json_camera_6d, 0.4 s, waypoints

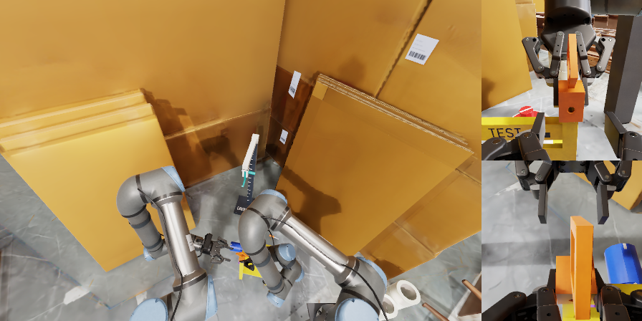R 10 546 1127, -71 39 59, 18 -71 68, 33. L -57 524 1123, 94 34 6, -21 70 -69, 58. Camera 1576, 2 -70 -72
{"right": {"position": [0.010, 0.546, 1.127], "rotation": [-0.684, -0.588, -0.432, 0.180, -0.710, 0.681], "gripper": 0.033}, "left": {"position": [-0.057, 0.524, 1.123], "rotation": [0.270, -0.634, -0.724, -0.207, 0.696, -0.687], "gripper": 0.058}}

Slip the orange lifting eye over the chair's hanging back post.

{"right": {"position": [0.010, 0.547, 1.128], "rotation": [-0.684, -0.587, -0.433, 0.179, -0.710, 0.681], "gripper": 0.005}, "left": {"position": [-0.057, 0.523, 1.123], "rotation": [0.271, -0.634, -0.724, -0.207, 0.696, -0.687], "gripper": 0.058}}
